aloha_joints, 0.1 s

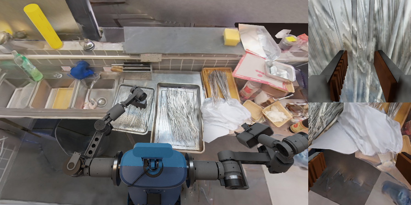R joints -102 3 112 -70 131 -8, 215 -490 336, 55 4 -84, 50 -82 29, 68. L joints -2 107 -26 -90 89 -25, 492 133 32, 5 -1 -100, -32 -95 0, 25. Camera -88 -15 1211, 47 2 -88, 2 -100 -1
[-0.029, 1.864, -0.455, -1.570, 1.545, -0.429, 0.37, -1.782, 0.048, 1.946, -1.222, 2.283, -0.140, 1.00]

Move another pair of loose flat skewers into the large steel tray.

[-0.028, 1.864, -0.455, -1.569, 1.545, -0.429, 0.30, -1.782, 0.048, 1.946, -1.222, 2.283, -0.140, 1.00]
